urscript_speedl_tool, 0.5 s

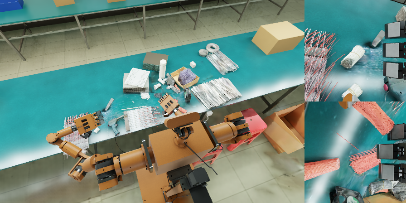R 154 1211 723, 38 92 3, -28 14 -95, 59, tips -128 -44 140, -174 -125 126, -134 -142 130, -111 -168 118. L -486 1160 535, -45 84 30, 26 -20 95, 69, tips -133 55 132, -163 133 129, -138 161 127, -111 185 115. Camera 1281, 1 83 56, 100 -1 0

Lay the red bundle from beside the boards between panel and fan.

speedl(in_tool([0.015, 0.049, 0.069, -0.01, 0.02, -0.02]), a=5) # right
rq_move(126) # right
set_thumb([0.000, 0.000, 0.000]) # right
set_index([0.000, 0.000, 0.000]) # right
set_middle([0.000, 0.000, 0.000]) # right
set_ring([0.000, 0.000, 0.000]) # right
speedl(in_tool([0.000, 0.000, 0.000, 0.00, 0.00, 0.00]), a=5) # left
rq_move(109) # left
set_thumb([0.000, 0.000, 0.000]) # left
set_index([0.000, 0.000, 0.000]) # left
set_middle([0.000, 0.000, 0.000]) # left
set_ring([0.000, 0.000, 0.000]) # left
